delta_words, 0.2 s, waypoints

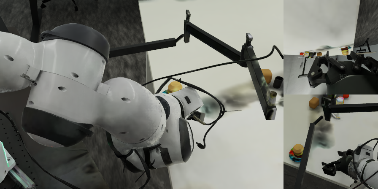R 129 747 1051, 28 56 78, -93 -5 37, 88. Camera 1614, 0 55 84, 100 0 0

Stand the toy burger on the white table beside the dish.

R left 17 up 2 away 29 tipaway 1 ccw 4 tipright 2
